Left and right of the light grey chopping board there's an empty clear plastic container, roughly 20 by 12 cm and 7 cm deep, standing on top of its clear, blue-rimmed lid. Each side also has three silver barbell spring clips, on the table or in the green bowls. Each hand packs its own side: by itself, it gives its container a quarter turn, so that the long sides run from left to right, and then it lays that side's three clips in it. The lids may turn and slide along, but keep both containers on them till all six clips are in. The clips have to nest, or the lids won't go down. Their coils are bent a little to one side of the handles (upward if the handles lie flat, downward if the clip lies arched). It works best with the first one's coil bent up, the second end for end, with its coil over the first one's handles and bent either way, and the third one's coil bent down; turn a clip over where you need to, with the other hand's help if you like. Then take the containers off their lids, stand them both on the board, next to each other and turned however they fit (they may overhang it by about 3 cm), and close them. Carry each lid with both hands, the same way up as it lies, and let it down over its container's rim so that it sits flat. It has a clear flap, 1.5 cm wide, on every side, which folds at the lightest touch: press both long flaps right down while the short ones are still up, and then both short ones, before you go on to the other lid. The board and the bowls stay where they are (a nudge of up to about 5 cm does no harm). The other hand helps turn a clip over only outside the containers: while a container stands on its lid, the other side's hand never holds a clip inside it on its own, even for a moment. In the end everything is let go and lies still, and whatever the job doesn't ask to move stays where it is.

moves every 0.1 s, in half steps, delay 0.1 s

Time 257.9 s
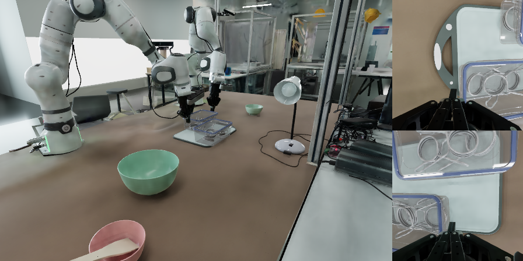C521 R489599545512598517443521421000e391464508 L524598590488598482442479422000e506454682

R469482463 L525490549
R463442453500500500514 L533452558503500500514
R455404446500500500505 L534412566503502500505
R449362446500500500536 L532368567502502499537
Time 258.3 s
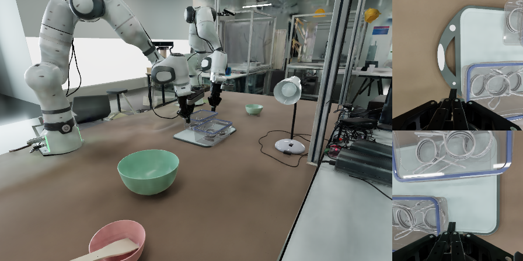C521 R489597542512598517441521422013e388462507 L526596592487598483443479420012e505452686

R445336450498498501525 L531338568500504497525
R443330454498496501540 L528332568500504497540
R443338457497496500540 L527338566502502496540
R450376459496498501540 L523374562503500495540
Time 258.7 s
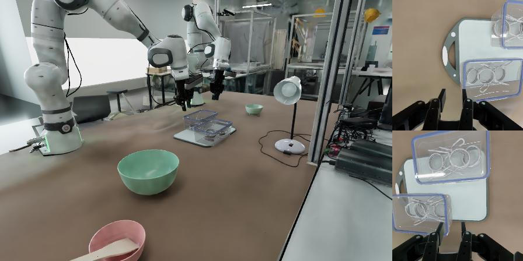C521 R486573539512597519442523422048e376455503 L529573595485597482442477422045e500449700

R455412459494498499540 L522410555503498495540
R462456464494500502526 L519454547503498495530
R467486467494500502513 L517484543503500495517
R472502469494500502500 L518500540506500495500
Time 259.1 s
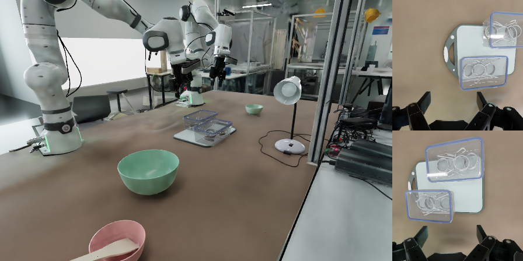C521 R484561538513597520443523421088e368451501 L529561597485597481442476422087e495448710

R474504472494500502500 L518504540506500495500
R475502474494500502500 L519504539506500495500
R477500472493500501500 L518504537505500493500
R478498477 L515502534503498495500
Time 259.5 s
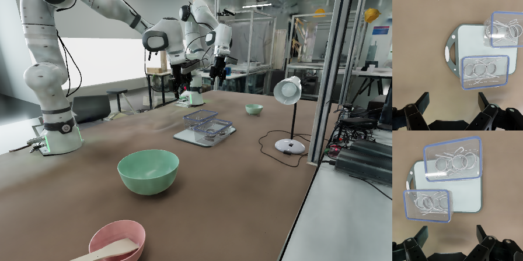C521 R483562537512597519443522421088e367451501 L530562598486597482442478422087e495448710

R482494484 L507500528
R486492493 L501498520
R492494499 L496498511
L495498504
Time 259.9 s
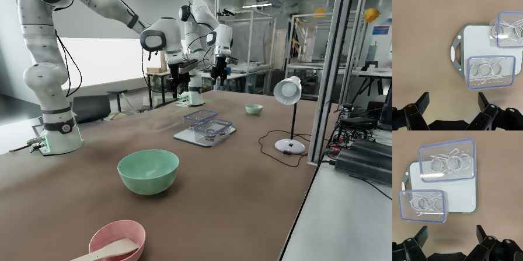C521 R481562534512598516442520421088e365450500 L532562602488598484442480421087e494448712

hold
R504504505 L499502496
R505504503 L498502494
R505504503 L499502493
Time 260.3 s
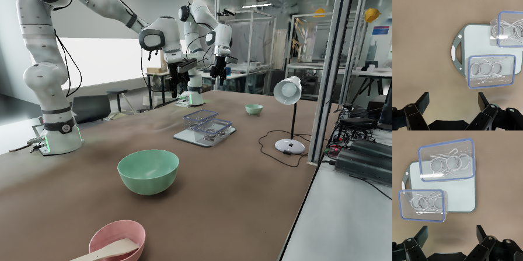C521 R480561534512598516442520421088e364450500 L531561603488598483442480421087e493448714

R507504502 L501502494
R506504501 L502502496
R506504501 L503502495
R506504501 L503502495
R506504501 L503502495
R506502501 L503502495
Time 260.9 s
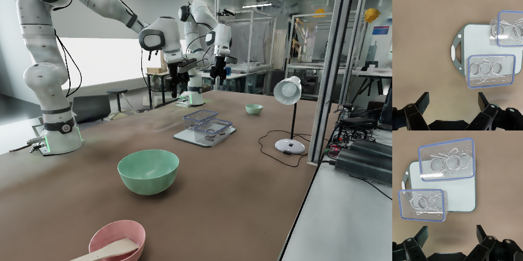C521 R480562534512598516442520421088e364450500 L531561603488598483442480421087e493448713

R507500502 L503502495
R507498502 L503502495
R507498502 L503502495
R506498501 L503502495
